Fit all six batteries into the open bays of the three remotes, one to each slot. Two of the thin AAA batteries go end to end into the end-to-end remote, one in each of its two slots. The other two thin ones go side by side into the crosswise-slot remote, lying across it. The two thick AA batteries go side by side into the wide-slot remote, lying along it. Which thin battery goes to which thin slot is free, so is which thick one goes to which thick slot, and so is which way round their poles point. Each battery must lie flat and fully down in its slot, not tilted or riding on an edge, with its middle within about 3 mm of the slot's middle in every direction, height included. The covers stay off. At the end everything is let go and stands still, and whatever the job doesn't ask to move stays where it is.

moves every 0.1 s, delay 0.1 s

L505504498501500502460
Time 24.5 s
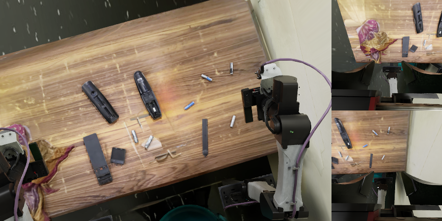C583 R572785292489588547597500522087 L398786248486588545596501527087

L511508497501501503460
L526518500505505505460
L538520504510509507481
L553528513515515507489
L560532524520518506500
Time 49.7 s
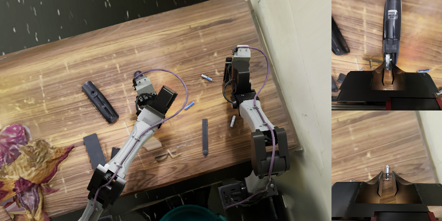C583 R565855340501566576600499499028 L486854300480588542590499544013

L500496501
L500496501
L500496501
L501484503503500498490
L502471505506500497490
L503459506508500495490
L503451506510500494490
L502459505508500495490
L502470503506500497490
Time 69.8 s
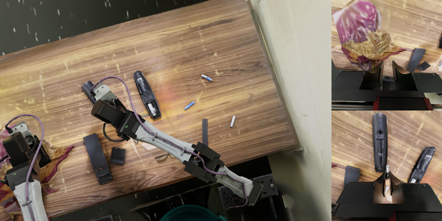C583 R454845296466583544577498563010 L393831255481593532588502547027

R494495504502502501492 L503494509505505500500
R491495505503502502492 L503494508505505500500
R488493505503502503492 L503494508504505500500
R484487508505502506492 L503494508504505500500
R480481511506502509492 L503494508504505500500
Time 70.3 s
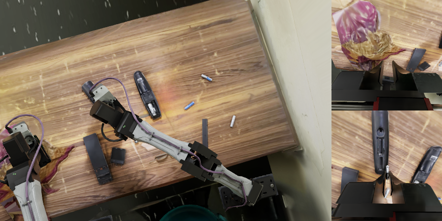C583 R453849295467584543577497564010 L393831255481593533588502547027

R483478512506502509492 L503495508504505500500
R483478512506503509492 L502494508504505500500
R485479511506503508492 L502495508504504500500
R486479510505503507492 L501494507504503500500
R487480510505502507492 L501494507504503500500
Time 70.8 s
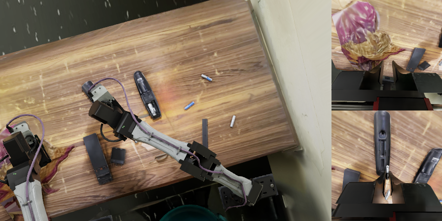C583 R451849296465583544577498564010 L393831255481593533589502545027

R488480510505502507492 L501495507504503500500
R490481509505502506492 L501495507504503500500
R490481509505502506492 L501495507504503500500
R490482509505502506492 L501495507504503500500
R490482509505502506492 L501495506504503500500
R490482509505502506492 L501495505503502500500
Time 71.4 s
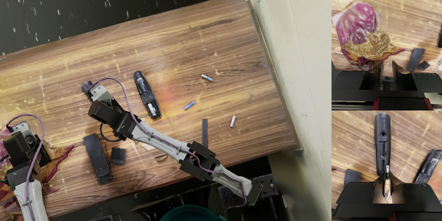C583 R451849296465582544577499564010 L393830256482592534590501545027

R490482509505502506492 L500495504503502500500
R491482508505502506492 L500496503
R492483508504502505492 L500496503
R493484507504502504492 L500496502
R493484506503502504492 L500496502
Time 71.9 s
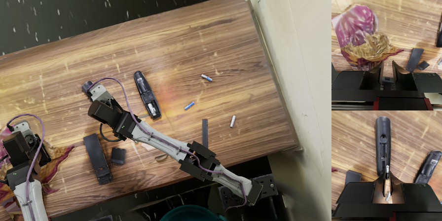C583 R450848297464581545577499564010 L393830256483592536590500543027

R493484506503502504492 L500496501
R493485506503502504492 L499496501
R494487505503502504492 L500496501
R495488505503502503492 L499496501
R495488505503502503492 L499496501
R495488505502502503492 L499496501
R495488504502502503492 L499496501
R495488505502502504492 L499496501
R495488504502502503492 L499496501
R495488504502502503492 L499496501
R494495502501500502492 L499496501
R494502500500499501492 L499496501
R490502500 L500496501
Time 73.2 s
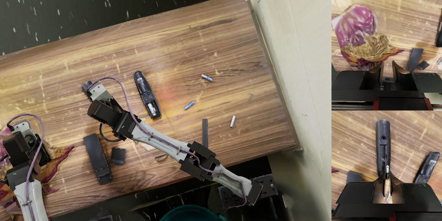C583 R449848297463581546578499563010 L393830257483592536591500542027

R485499500501499503492 L500496501
R486495500502499503492 L499496500
R490494499501499503492 L499496500
R492494501 L499496500
R493494502 L500496501
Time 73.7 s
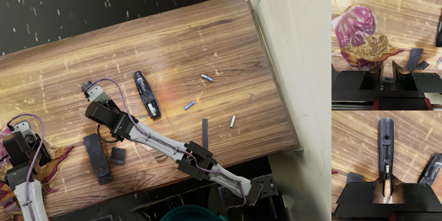C583 R447850296463581546577499564010 L394830257483592536591500542027

R493494502 L500496500
R493494502 L499496500
R493494502 L499496500
R493494502 L499496500
R494494502 L500496500
R494494502 L500496501
R494494502 L500496501
R494494502 L499496500
R494494502 L499496500
R494494502 L499497500
R494494502 L500496500
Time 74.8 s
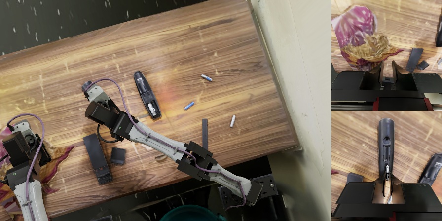C583 R447850296463581546577499564010 L394830257483592536591500542027

R495494501 L499496500
R496494501 L499497500
R497494501 L499497500
R497494501 L500496500
R497495500 L500497500
R497495500 L500497500
R497495500 L500497500
R497495500 L499497500
R497495500 L499497500
R497495500 L499497500
R497495500 L500497500
R498496500 L500497500
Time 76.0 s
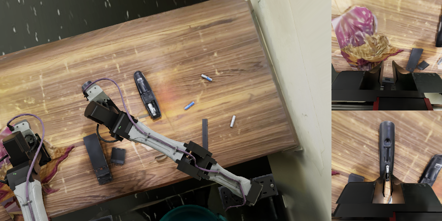C583 R446850297462580546577499564010 L393830257483592536591500542027

R499497500 L500497500
R499498500 L500497500
R499498500 L499497500
R498499499 L499497500
R497501499 L499497500
R497502499 L500498500
R498503499 L500498500
R498502500500500500492 L500498500
R498502500 L500498500
R498502500 L500498500
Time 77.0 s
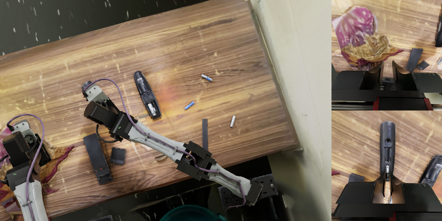C583 R445850297462580546577499564010 L393830257483591537591500542027

hold
hold
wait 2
R500500500500500500514
R500500500500500500507
R500500500500500500505
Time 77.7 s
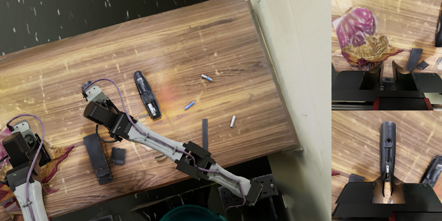C583 R445850297462580546577499564015 L393829257483591537591500542027

hold
R499483500501500503500
R498466501503500506500
R497450501504500508500
R496434501506500511500
R498433501505498511500 L506500499500498502500
R501435501504497511500 L513501498501497505500
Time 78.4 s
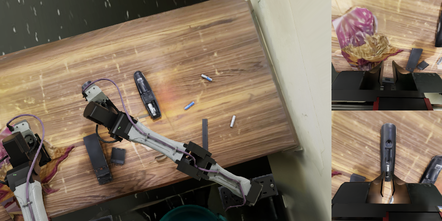C583 R445847297460579547577500564016 L394829257483591537591500542027

R515447504501494507511 L533505502503497507500
R528462507499492503511 L548513503505497509500
R549473513499488498507 L564521508507498508500
R565474522500487497500 L570523514510497507500
R580471528502484498500 L575525520512495505500
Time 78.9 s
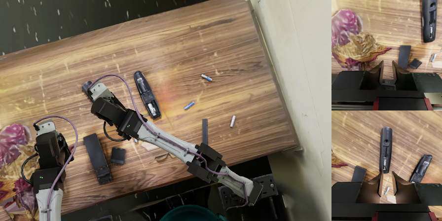C583 R453839297457580542572503569027 L414831260481587545593502535027

R586466530504482501500 L577527524514493504500
R592468530506480504500 L575528527516490502500
R594472530508479505500 L572532528515488501500
R596481530510480506500 L561530526515487500500
R595487530511480507500 L552525525515486499500
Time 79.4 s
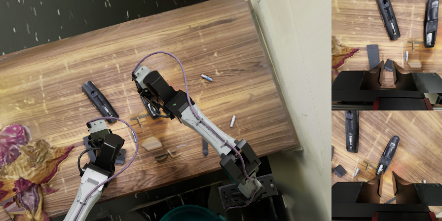C583 R493836310456583535564502577027 L451839268483579560595497530027

R591494527513482508500 L534517523513487500500
R585496526514483508500 L521513520510489501500
R572503522513485507500 L508513514506492503500
R561507520512486507500 L501516509502494505500
R543510514510487506500 L501518505499497505500
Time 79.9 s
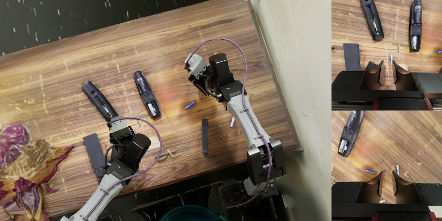C583 R533841323449579536558500582027 L466844274481573566593491537027

R530514509507488506500 L502519503498499505500
R509513504505488504500 L504519500497501504500
R495512500503489503500 L506519498495503503500
R487508499502490503500 L504517498496503503500
R485505500501492503500 L503515498496502503500
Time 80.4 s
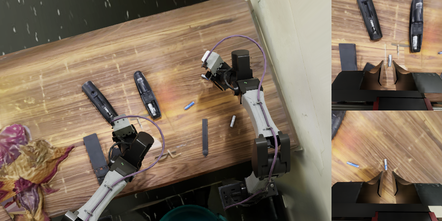C583 R543846328445575536552497585027 L467846275481574565593492536027

R488505500501494502500 L501515497497502504500
R491503502501495501500 L501515497497501504500
R497501503501498500500 L500515497497501504500
R501501504501500499500 L500515497496501504500
R502500502 L499515497497501504500
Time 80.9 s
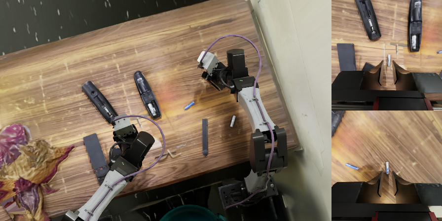C583 R541849329444576533550499587027 L468847275482574565593491536027

R502498502 L499515497497501504500
R501497501 L499515497496501504500
R501497501 L499515497496501504500
R501497501 L499515497496501504500
R501497501 L499515496496501504500
R501497501 L498516496496501504500
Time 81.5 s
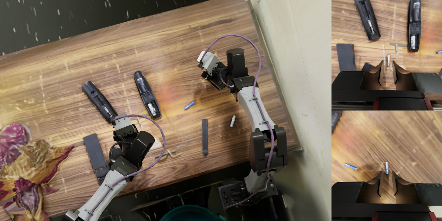C583 R541850329444576533550499587027 L468847275482574565593491536027

R500497501 L498513496497501504500
R501497500 L498510496498501503500
R500497501 L498510496498501503500
R500498500 L498510496498501503500
R500497500 L498510496498501503500
R500497500 L498510496498501503500
R500497500 L498510496498501503500
R500497500 L498509496498501503500
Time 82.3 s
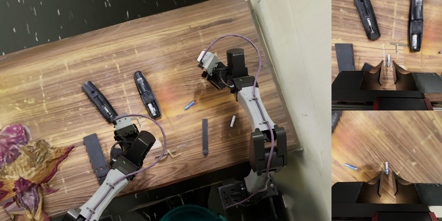C583 R541850329444576533550499587027 L469848275482574564593493535027

R500497500 L497507497498500503500
R500498500 L496504497
R500498500 L496503498
R500498500 L496502498
R501498500 L496502498
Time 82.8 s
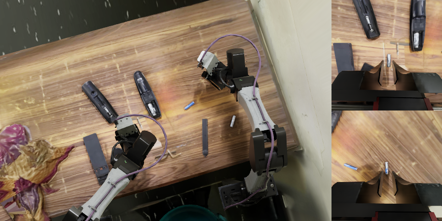C583 R541850329444576533550499587027 L469850274481575563594494535027

R501498500 L496502498
R501498500 L496502498
R500498500 L496502498
R500498500 L496502498
R500498500 L496502498
R498500501 L500502499499500501500
R495503502500499500500 L503503501
R493506502499498500500 L504506501499501501500
R493510502 L505507502499501501500
R495514502497499499500 L505507503499501501500
R498516501496499499500 L504508505499500501500
R499514501496500499500 L504506506499500501500
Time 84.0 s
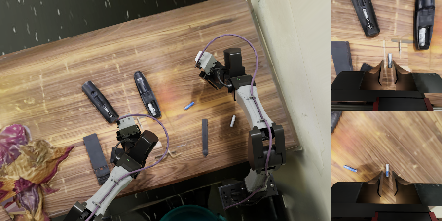C583 R539852330444576532548499587027 L469855273479577560594499534027

R500512500497500499500 L505503507
R500510499497500500500 L506499507
R500508499 L505499506
R500507499 L505499506
R500505499 L504499506
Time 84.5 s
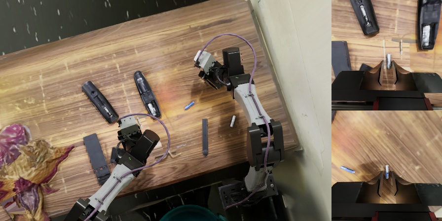C583 R539854330444577530548501587027 L469857273478578559594501534027

R500505499 L504499506
R500505499 L504499506
R500505500 L504499506
R500505499 L505499506
R500504499 L504499505
R500505500 L503499503
R500505499 L502499502
R500505499 L502499502
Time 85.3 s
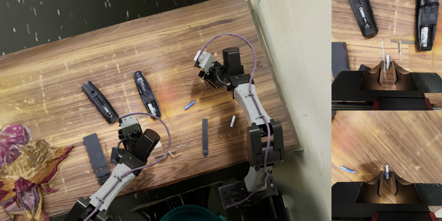C583 R539855330444577530548501587027 L470857274478577560594500534027

R500505499 L502500502
R500505499 L502499502
R500504499 L502499502
R500504499 L502499502
R500502500 L502500502
L502500501
L502499502
R500501500499500500474 L501500501500500500473
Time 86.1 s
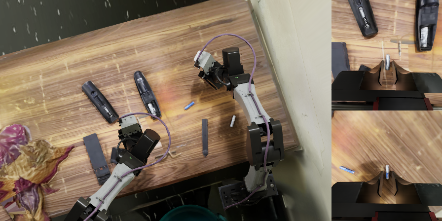C583 R539855330445578530548501587027 L470857274478577560594500534027

R500501500500500500474 L500500499500500500473
R500501499500500500488 L499500499500500500487
R500501499500500500492 L499500498499500500487
R501501499500500500492 L499500498499500500487
R501501499499500500492 L499500498
R500488501503500500492 L500489500502500498490
R500475503506500501492 L502477503505500496490
R499459505510500502492 L504461505509500493490
R499442507515500503492 L505444507513500490490
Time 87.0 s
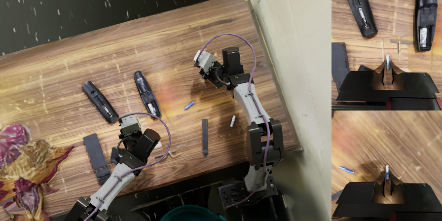C583 R539855330444577530548501587009 L470856275479577560594499534013

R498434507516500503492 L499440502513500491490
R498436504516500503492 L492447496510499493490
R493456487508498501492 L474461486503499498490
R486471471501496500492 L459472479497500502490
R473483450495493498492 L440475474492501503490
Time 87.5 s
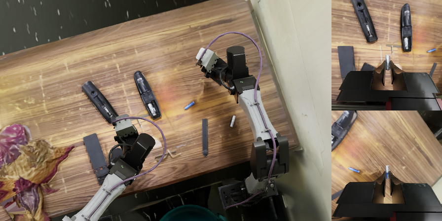C583 R537837332442570541548489587009 L469840275485570569594488533013

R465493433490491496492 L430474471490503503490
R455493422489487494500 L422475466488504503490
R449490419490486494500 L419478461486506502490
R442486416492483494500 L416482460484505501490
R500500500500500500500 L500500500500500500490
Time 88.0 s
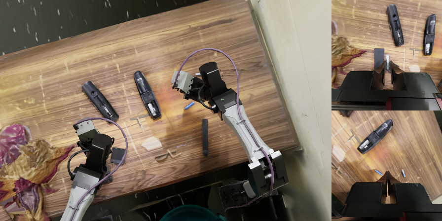C583 R516832310437574524527491596000 L437830268477576561592496540013

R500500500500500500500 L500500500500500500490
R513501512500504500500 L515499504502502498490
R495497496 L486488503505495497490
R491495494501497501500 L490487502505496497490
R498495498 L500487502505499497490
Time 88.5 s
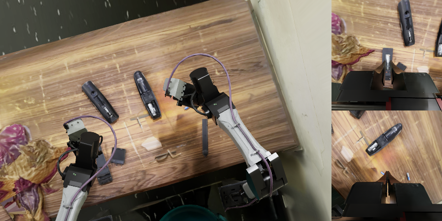C583 R513833306438575521524493597000 L431833267474579556591501541013

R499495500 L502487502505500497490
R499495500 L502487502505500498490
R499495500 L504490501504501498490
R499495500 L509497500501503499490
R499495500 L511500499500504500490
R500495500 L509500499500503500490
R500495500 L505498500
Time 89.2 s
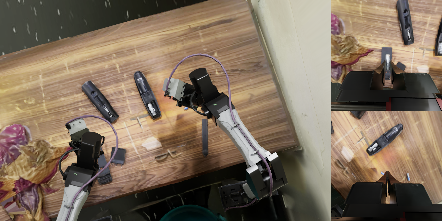C583 R512833306438575521524493597000 L433833266475579556592501539013

R500495500 L501496500
R499495500 L501495500
R499495500 L501495500
R499495500 L501495500
R500496500 L501495500
R500496499 L501495500
R500496499 L501495500
R500496499 L501495500
R500496499 L500495500
R500496499 L500495500
R500496499 L500495500
R500496499 L500495500
R500496499 L500495500
R500497499 L500495500
R500498499 L500496500
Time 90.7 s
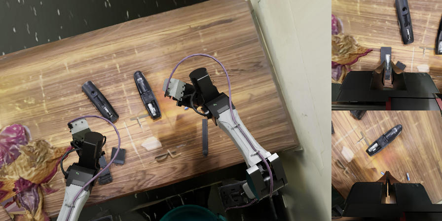C583 R512832306437575522524492597000 L434834266476580555593502538014

L500496500
L500496500
L500497500
L500498500
L500498500
L500498500
L500498500
L500498500
L500498500
hold
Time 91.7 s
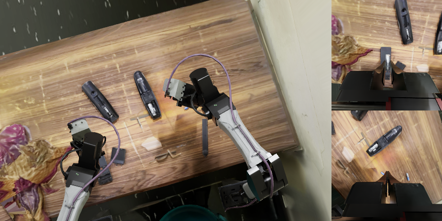C583 R512831306437574522524492597000 L434833266476579556593501538014

hold
R500500500
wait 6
R508504501498497499526 L503502501497499501490
R516507502495495498526 L507504502493498503490
R531513511493491497520 L523507513489497503490
R543520521491488496500 L536511524486496503490
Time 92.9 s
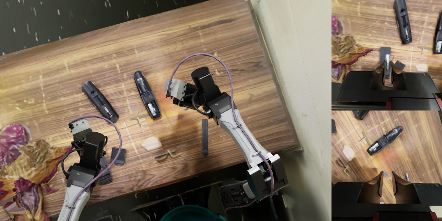C583 R514830307436574520521492597026 L436832267475579555593503538013

R552530529490486496500 L551516534486495502490
R554536529490484497500 L558517537487494500490
R549535524491483500500 L562517539490493499490
R543531520493483502500 L562518538492491498490
R528528508493486503500 L555521532494490499490
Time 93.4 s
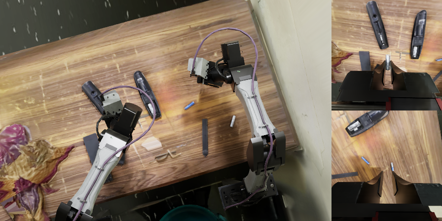C583 R535835326435575512510492599026 L462833287476584549592504539014

R515527499492488503500 L548523527494490499490
R501526489490490502500 L532526515494492500490
R493526487489492501500 L519527507493493502490
R490527486489494501500 L506529498492495504490
R488528486488495500500 L501528497492497504490
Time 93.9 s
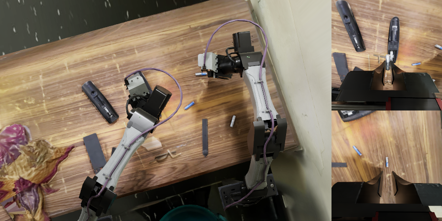C583 R540840331433574505499492600026 L481836300478585548589497545014

R490528489489497499500 L499530494492498505490
R493527493491498498500 L500530495492499505490
R498526498493500497500 L504529497493500503490
R502526505496502495500 L506529498494501502490
R502524504496502495500 L510526501495503499490
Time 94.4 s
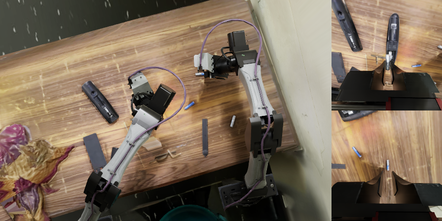C583 R537843331433574502496494600026 L483840300477586546589500546014

R503523502496502495500 L515524505497504496490
R502522500495502496500 L514522504497504496490
R502521498494502496500 L513521504496504497490
R502521497494502496500 L510522501495504498490
R502521497494502496500 L508522500495503499490
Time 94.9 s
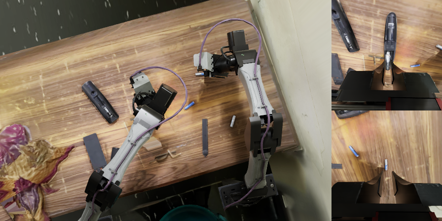C583 R538844333434575503496492600026 L485841301479586547589497545014

R501521497494502497500 L507522499495503499490
R501521496493502497500 L507521499495503499490
R501521495493502497500 L507521499495503499490
R501521495493502497500 L506522499495503500490
R501521495493502497500 L507521499495503499490
R501521495493502497500 L507522499495503499490
R501521495493502497500 L506521499495503499490
R501522495493502497500 L506521499495503499490
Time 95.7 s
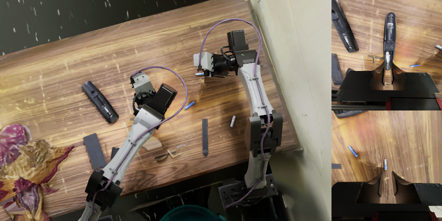C583 R538844333434575504496492600026 L485841301479586547589497545014

R502520495493501497500 L506522499495503500490
R502514496495501497500 L506522499495503500490
R502508497497501498500 L506521499495503500490
R501505499 L506521499495503500490
R501505498 L506521499495503500490
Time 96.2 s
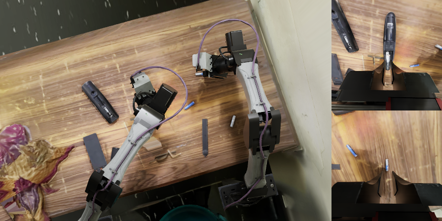C583 R538848333435576501497496600026 L485841301479586547589497545014

R501505498 L506521499495503500490
R501505498 L506522499495503500490
R501505497 L505519498495503499490
R501505497 L504511499497502499490
R501505497 L503504500
R501505497 L502504500
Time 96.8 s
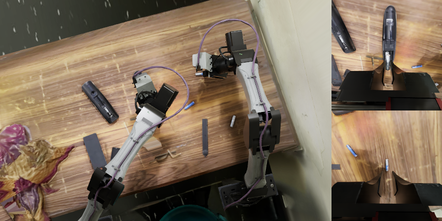C583 R538848333435576501497496600026 L486845301480587544590499543014

R501505497 L502503500
R501504498 L502503500
R501504498 L502504500
R501504499 L502504500
R501504499 L502504500
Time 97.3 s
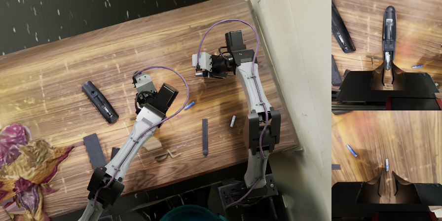C583 R538848332436577501497496600026 L486845301480587544590499543014

R496503499499499500500 L506504499
R492503499500498500500 L509504497500502500490
R490508499499498500500 L512508497499503501490
R490511500498498500500 L512513497498503501490
R495516501497499499500 L507517499498501501490
R498517502497500499500 L501520499497500502490
R500513503497500500500 L498518500497500502490
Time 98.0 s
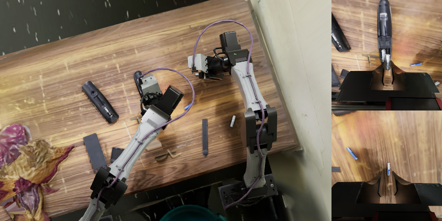C583 R535852331436577497495499600026 L491847300481588544591499541014

R500509503 L498517500497500502490
R500506503 L499514501
R500504502 L499510501
R500503502 L499507502
R500503501 L499505502
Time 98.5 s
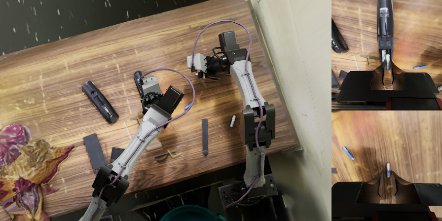C583 R535855332437577496495501600026 L490851299479588542591502541014

R500503501 L499504502
R500502501 L499505502
R500503501 L499505501
R500503501 L499505502
R500503501 L499505501
R500502500 L499505501
R501502501 L499505501
L499505501
L499505501
L499505501
L499505501
L499505501
L499505501
L499504501
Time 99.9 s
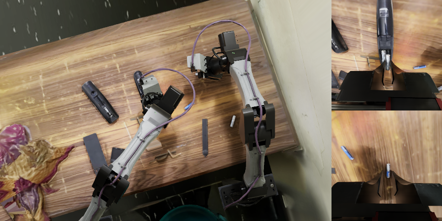C583 R535856332437577496495501600026 L490851299479588542591502541014

L499504501
L499504501
L499504501
L499504501
L499504501
L499504501
L499504501
L499504501
L499502501
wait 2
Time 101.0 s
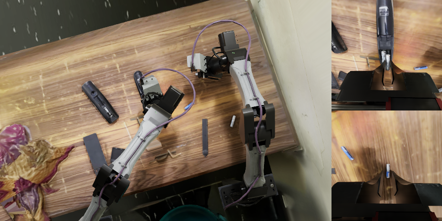C583 R534856332436577496495501600026 L490853299479588542591503540014

hold
R498500500 L500487503502500498490
R496500502 L501474504505500497490
R496500502 L502462505507500495490
R497501501500500500500 L502451504509500494490
R498501499 L502446505510500493490
R498501498 L502443505510500493490
R498501498 L495453504508499494490
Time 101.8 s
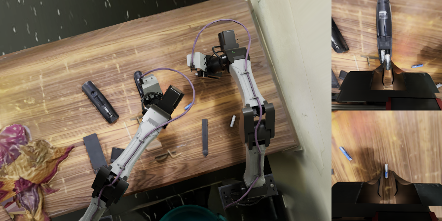C583 R534855333436577497495500600026 L491848300481587545591499540014

R498501498 L489465502505498496490
R498501498 L481477496500497499490
R498501498 L474486491496497501490
R498501498 L471498487493497503490
R498501498 L472506482490497505490
